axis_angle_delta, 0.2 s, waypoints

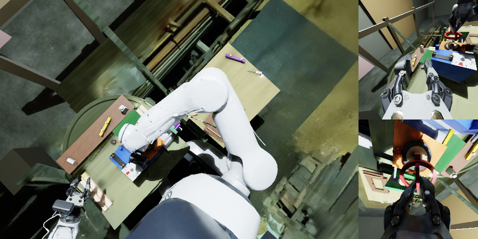R 353 -49 249, 2 2 -100, 92 40 3, 8. L 419 271 300, 49 -87 -9, -87 -47 -16, 31. Camera 231 -151 1132, 7 -8 -99, -73 -68 0

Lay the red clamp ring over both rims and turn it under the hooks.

right position: -1.0 2.0 -1.2; rotation: -0.50 0.68 0.54 1.7; gripper: 0.1
left position: 0.0 0.0 0.0; rotation: 0.81 0.48 0.32 0.7; gripper: 3.1
